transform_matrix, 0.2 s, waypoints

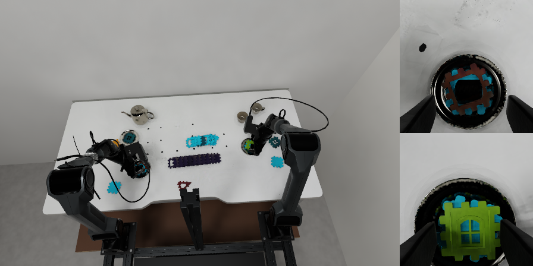R 360 -278 22, 10 27 -96, 94 -35 0, 57. L 282 250 58, 11 -27 -96, -92 -39 1, 67. Camera -161 -19 1024, 52 -1 -86, -7 -100 -2
right matrix: 0.331 0.938 0.104 0.360 0.898 -0.347 0.271 -0.278 0.291 0.004 -0.957 0.022; gripper: 0.057
left matrix: 0.378 -0.920 0.108 0.282 -0.879 -0.393 -0.271 0.250 0.291 0.008 -0.957 0.058; gripper: 0.067

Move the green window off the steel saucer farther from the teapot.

right matrix: 0.331 0.938 0.104 0.360 0.898 -0.347 0.270 -0.278 0.290 0.005 -0.957 0.022; gripper: 0.044
left matrix: 0.600 -0.780 0.179 0.284 -0.744 -0.626 -0.235 0.248 0.295 0.007 -0.955 0.046; gripper: 0.068
